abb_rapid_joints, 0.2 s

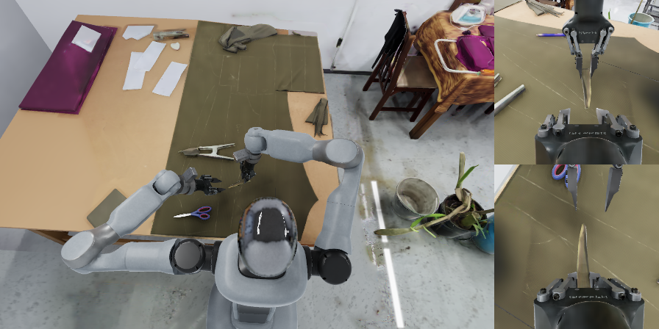R joints -133 -83 90 86 53 -26 -59, 421 79 87, -11 17 -98, 86 51 0, 20. L joints 148 -6 -101 -127 -62 32 32, 377 178 112, 35 -64 -68, -87 -49 0, 44. Camera -182 39 1267, 51 2 -86, 5 -100 1
T_ROB_R: MoveAbsJ [-133.0,-82.9,90.4,85.5,52.8,-26.1,-59.0], vmax, fine, tool0;
T_ROB_R: g_MoveTo 19.9;
T_ROB_L: MoveAbsJ [148.1,-6.2,-101.0,-126.8,-61.8,32.1,32.4], vmax, fine, tool0;
T_ROB_L: g_MoveTo 44.3;

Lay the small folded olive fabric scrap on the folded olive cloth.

T_ROB_R: MoveAbsJ [-133.6,-84.6,91.2,84.0,53.5,-27.0,-58.8], vmax, fine, tool0;
T_ROB_R: g_MoveTo 0.0;
T_ROB_L: MoveAbsJ [148.6,-4.0,-99.9,-126.6,-63.7,31.2,28.8], vmax, fine, tool0;
T_ROB_L: g_MoveTo 43.9;
